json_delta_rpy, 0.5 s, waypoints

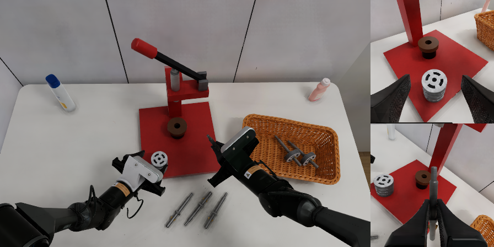R 325 -91 183, 74 49 -46, 64 -73 24, 10. L 312 90 120, 74 -49 -45, -55 -83 0, 74. Camera 6 5 927, 47 -1 -88, -2 -100 0

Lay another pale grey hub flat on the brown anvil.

{"right": {"position": {"x": 6.7, "y": 3.9, "z": -1.2}, "rotation": {"roll": 1.7, "pitch": -0.8, "yaw": -0.1}, "grip": 0.00}, "left": {"position": {"x": 25.6, "y": -14.6, "z": -26.8}, "rotation": {"roll": 0.7, "pitch": 0.1, "yaw": -0.1}, "grip": 0.75}}
